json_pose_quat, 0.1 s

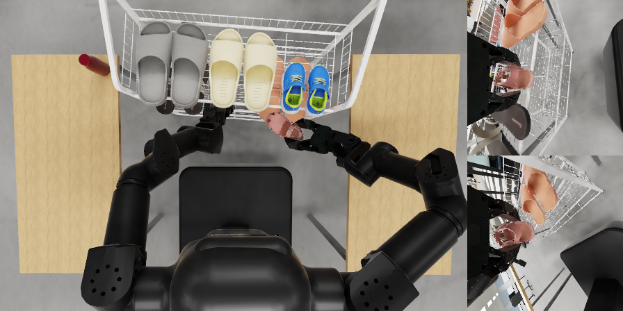R 316 -186 -90, 21 71 -68, -79 53 31, 55. L 432 67 -238, 43 -13 -89, 1 99 -14, 65. Camera 301 7 1109, -6 1 -100, 1 -100 -1
{"right": {"position": [0.316, -0.186, -0.090], "rotation": [0.262, -0.377, 0.834, 0.306], "gripper": 0.055}, "left": {"position": [0.432, 0.067, -0.238], "rotation": [0.221, -0.008, 0.973, -0.070], "gripper": 0.065}}

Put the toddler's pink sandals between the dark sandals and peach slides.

{"right": {"position": [0.317, -0.186, -0.090], "gripper": 0.040}, "left": {"position": [0.432, 0.065, -0.237], "rotation": [0.222, -0.009, 0.973, -0.070], "gripper": 0.071}}
